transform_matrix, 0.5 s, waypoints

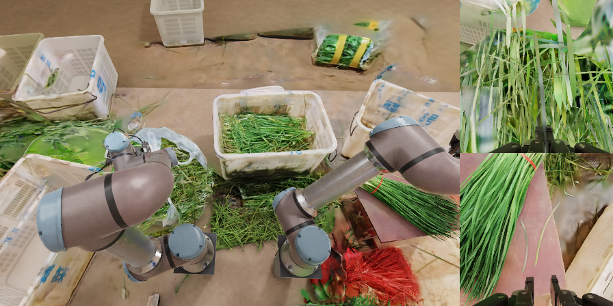R 400 -879 550, 0 0 -100, 100 0 0, 20. L 362 518 464, 22 13 -97, 97 -5 22, 4. Camera -174 49 1438, 54 3 -84, 3 -100 -1
right matrix: -0.003 1.000 -0.004 0.400 1.000 0.003 -0.003 -0.879 -0.003 -0.004 -1.000 0.550; gripper: 0.020
left matrix: 0.021 0.974 0.223 0.362 0.989 -0.053 0.135 0.518 0.143 0.218 -0.965 0.464; gripper: 0.004

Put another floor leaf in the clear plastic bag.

right matrix: 0.004 1.000 -0.003 0.400 1.000 -0.004 0.000 -0.880 0.000 -0.003 -1.000 0.549
left matrix: -0.019 0.966 0.257 0.394 0.990 -0.018 0.141 0.509 0.141 0.257 -0.956 0.460; gripper: 0.000
